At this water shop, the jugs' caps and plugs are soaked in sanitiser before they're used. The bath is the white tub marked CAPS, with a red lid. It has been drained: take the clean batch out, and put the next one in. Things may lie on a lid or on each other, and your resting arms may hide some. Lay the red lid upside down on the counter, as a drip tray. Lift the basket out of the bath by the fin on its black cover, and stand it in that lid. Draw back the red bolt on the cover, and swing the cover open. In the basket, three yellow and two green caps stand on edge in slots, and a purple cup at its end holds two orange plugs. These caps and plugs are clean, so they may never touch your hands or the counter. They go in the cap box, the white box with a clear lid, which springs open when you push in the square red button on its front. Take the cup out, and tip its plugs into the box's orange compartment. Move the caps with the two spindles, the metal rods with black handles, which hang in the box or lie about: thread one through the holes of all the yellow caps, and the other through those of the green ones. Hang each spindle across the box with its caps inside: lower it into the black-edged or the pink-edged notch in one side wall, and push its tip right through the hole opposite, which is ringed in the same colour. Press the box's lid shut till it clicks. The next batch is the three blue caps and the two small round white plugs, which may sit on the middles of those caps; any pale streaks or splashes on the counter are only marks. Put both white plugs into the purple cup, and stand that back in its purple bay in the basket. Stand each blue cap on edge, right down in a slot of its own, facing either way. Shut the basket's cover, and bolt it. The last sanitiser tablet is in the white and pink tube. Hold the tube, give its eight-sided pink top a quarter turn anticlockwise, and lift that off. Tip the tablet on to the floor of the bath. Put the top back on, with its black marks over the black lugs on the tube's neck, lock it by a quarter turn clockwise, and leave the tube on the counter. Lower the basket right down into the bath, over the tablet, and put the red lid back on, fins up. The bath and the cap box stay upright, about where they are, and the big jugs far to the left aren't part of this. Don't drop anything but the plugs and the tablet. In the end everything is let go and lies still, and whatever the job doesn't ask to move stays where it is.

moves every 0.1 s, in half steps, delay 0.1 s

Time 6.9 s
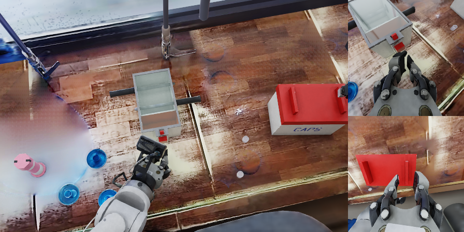C568 R614685339499594534600501503038e643640246 L493712308535550579591500459000e421687196

R504506501
hold
hold
hold
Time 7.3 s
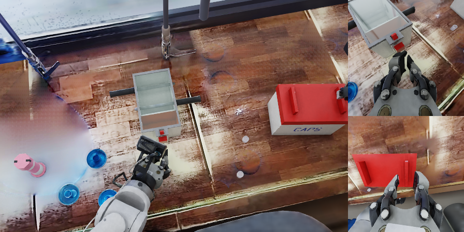C568 R614685340499594534600500502038e643640246 L493712308535550579591500459000e420686197

hold
Le479484515
Le461468530
L496502501e453456539
L496502499e455454541
L496500499e459450542
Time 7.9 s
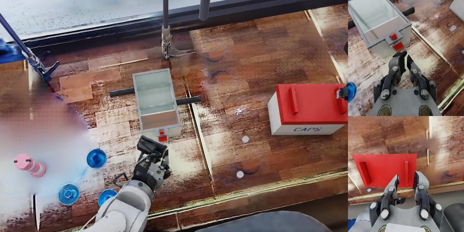C568 R614685340499594535600500502038e643639246 L493713308535550579591499460000e413679203

Le463448545
Le468448546
Le472446546
Le476444547
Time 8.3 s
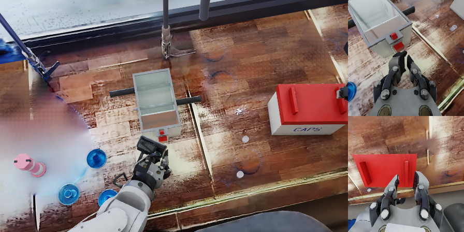C568 R614685340499594535600500502038e643639246 L493713308535550579591499460000e407668213

Le481442546
Le485442546
Le489440547
L496498501e493440545
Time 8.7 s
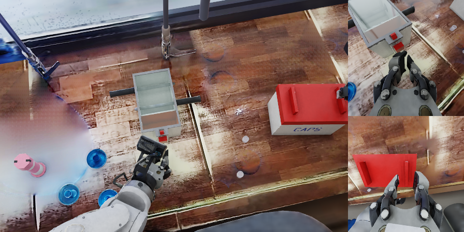C568 R614685340499594535600500502038e643639246 L493713308535550579591499460000e404657222

Le499440546
Le505440547
Le509440546
Le513440545
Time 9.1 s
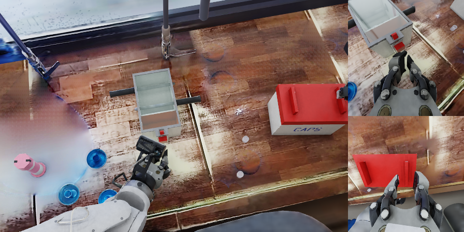C568 R614685340499594535600500502038e643639246 L493713308535550579591499460000e405645231

Le517440543
Le521440544
Le526442543
Le530442539
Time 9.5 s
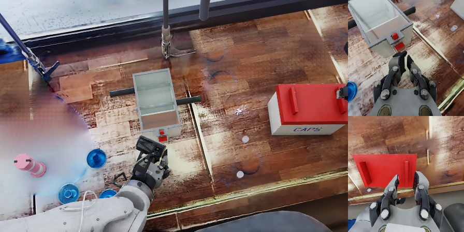C568 R614685340499594535600500502038e643639246 L493713308535550579592499460000e409635238

Le534444538
Le535450534
hold
hold
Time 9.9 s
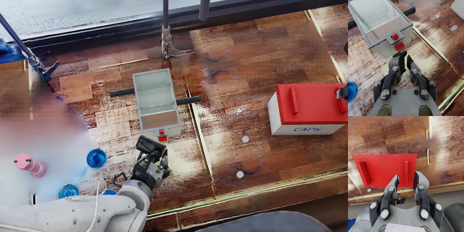C568 R614685340499594535600500502038e643639246 L493712308535550579591500459000e414626244

hold
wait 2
Re502480502
Re504464501
R506494501e502456500
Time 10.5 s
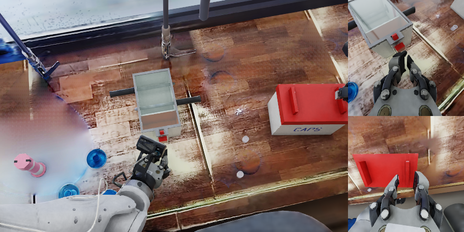C568 R613686339498594533600501503038e644636246 L493712308535550579591500459000e414626245

R506490503e502458500
R505488505e500456500
R503488505e498450502
R503488507e496440501
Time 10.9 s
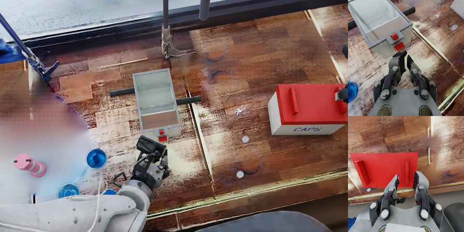C568 R613687339498594533600501503038e644628245 L493712308535550579591500459000e414626245

R505486507e492424501
R507486505e486414500
R514484504e482408501
R516484503501502494500e475412502
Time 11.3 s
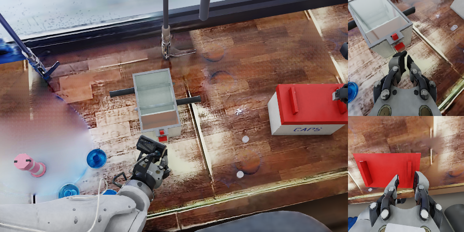C568 R612687339497594534600502503038e642616245 L493712308535550579591500459000e414626245

R512488502501502494500e471422505
R510492504e468432507
R508496501
R508496501
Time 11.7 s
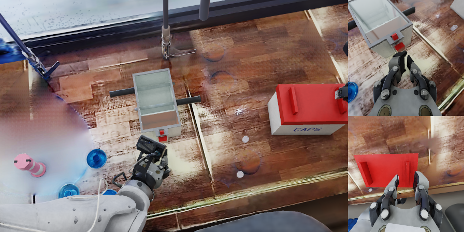C568 R614685339499594534600500502038e638604246 L493712308535550579591500459000e414626245

hold
hold
hold
R502518500 L498502510
R500540498 L499502522498500500500
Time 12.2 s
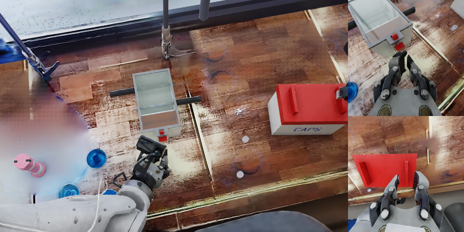C568 R614687340500594535600500502038e637604247 L493713309536550579591500459000e415625245

R501538494 L494502525
R499524494 L496498524
R498510500498500498462 L497498520
R498506500498500498462 L497498518
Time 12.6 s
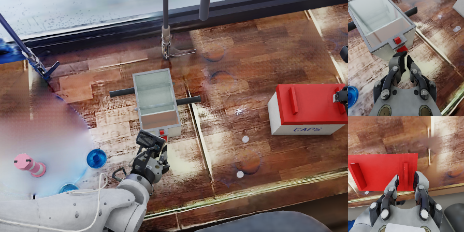C568 R614691339500594534600499502017e637605247 L492713313535551579591500459000e415625246

R500500500500498500475 L498498512
R500500500500500500492 L499498508
R500500500500500500492 L498494489
R500500500500500500492 L496492473
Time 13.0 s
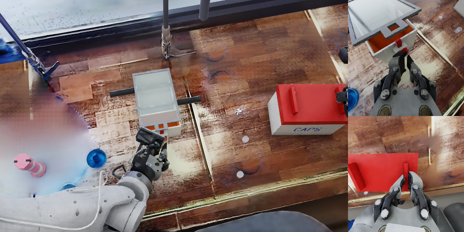C568 R614691339500594534600499502008e637605248 L492713312535551579591500459000e414624245

L483482469
L474480476
L472478485
L483488491
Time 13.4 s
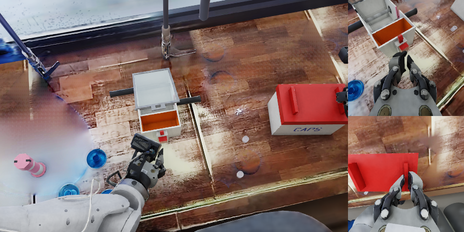C568 R614691339500594534600499502008e637605248 L489709307535550579591500459000e411622242

L487490492
L485490492
L485490492
L487492494
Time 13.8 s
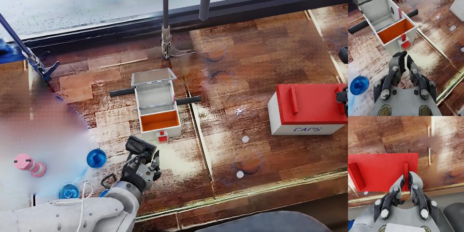C568 R614691339500594534600499502008e637605248 L486707306535550579591500459000e409620240

L489492494
L489494494
L489494494
L489494494
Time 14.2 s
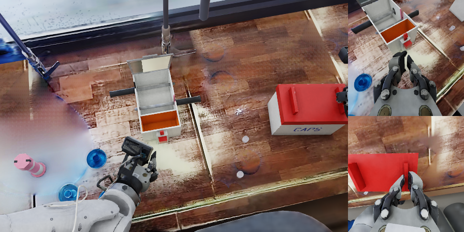C568 R614691339500594534600499502008e637605248 L485706304535550579591500459000e408618238

L492494497
L496498499
hold
hold
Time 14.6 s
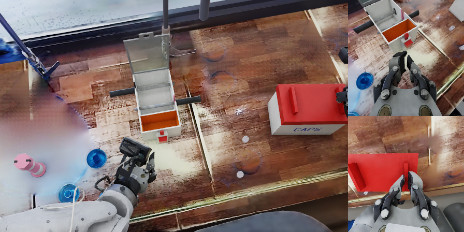C568 R614691339500594534600499502008e637605248 L484705304535550579591500459000e407617237

hold
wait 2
R500496500 L502470502492498485528
R500492500 L505440505486498472528
R500492502 L502442511493498479521
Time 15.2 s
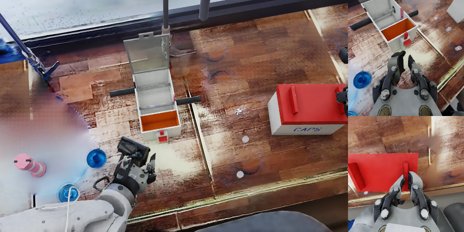C568 R614691339500594534600499502008e637604248 L485701303540552576591488460023e405615233

R500488502 L504442511493498481505
R500484500 L509434506486498472500
R498486502 L506442511495498479500
R498476500 L504450511493498479500
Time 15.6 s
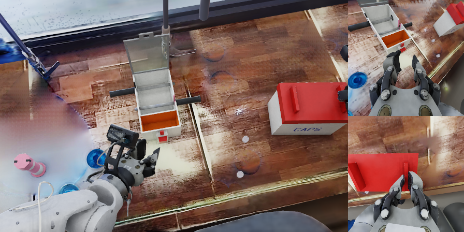C568 R614688339500594534600499502008e637603247 L486689305548550572588470463028e400612225

R500462500 L510448504487498470500
R492442501501500504492 L506444513487496466500
R484434499501500508492 L506456513485496465500
R458454495499498518492 L506472511485496467500
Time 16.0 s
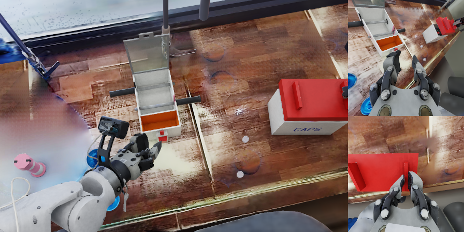C568 R612680338497594533600502502008e637602245 L488681305557545568579448468028e397612221

R438476492498498526492 L506484511485496467500
R429492487497496530492 L507494509485498465500
R428496484497496530492 L507498509485498465500
R426494484497496530492 L505500509483496465500
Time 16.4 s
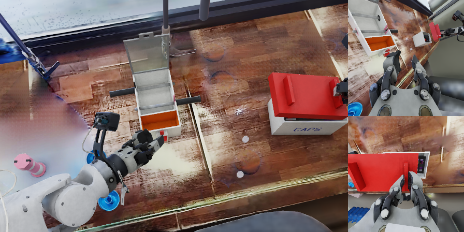C568 R600677336479593531598521504008e639605244 L490679307567537564564427475028e396616220

R425494486497498530492 L507498509483496465500
R427496486497498532492 L507498509485496467500
R428496484497496532492 L507498509485498467500
R428496484497496530492 L509496507485498465500
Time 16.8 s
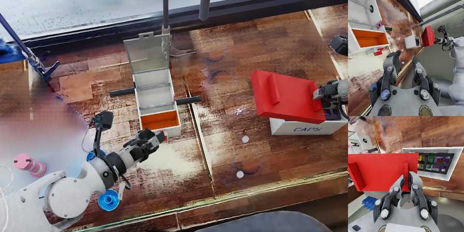C568 R585676333458587528591542505008e641610244 L492678308574526562544411486028e396620221

R427496486497498530492 L509496509485498465500
R427496486497498530492 L511494508483498465500
R428498484495496530492 L509494509483498465500
R428498482495496530492 L514494512487498470500
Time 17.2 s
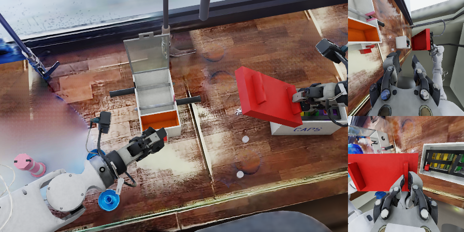C568 R570675330440576525580560505008e642614244 L493676309578513561519402497028e397625223

R430498485495498530492 L520498515490498474500
R428496482495498532492 L538500526494500485500
R430498483497496530492 L551504536
R430498483497496530492 L536500526
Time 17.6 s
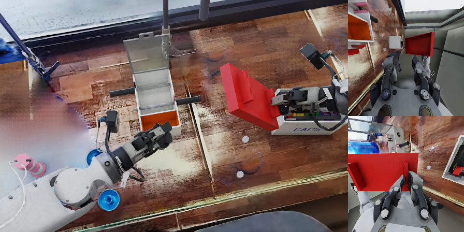C568 R554673327423560522562578505008e641616247 L501676315579507561508400502028e400629229

R430498483495498530492 L513500510
R428500482493496529492
R428500482495496530492
R430502483496496528492
